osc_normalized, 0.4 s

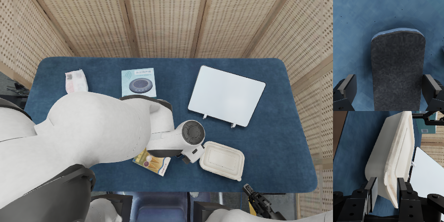R 150 -338 65, 78 55 -31, 26 17 95, 22. L 320 -41 35, 10 10 -99, -72 70 -1, 69. Camera 145 -5 847, 38 2 -93, 8 -100 1

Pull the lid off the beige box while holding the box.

[-0.003, 0.001, -0.001, 0.000, 0.000, 0.000, 0.48, 0.002, 0.000, 0.007, -0.006, 0.008, -0.002, -0.62]
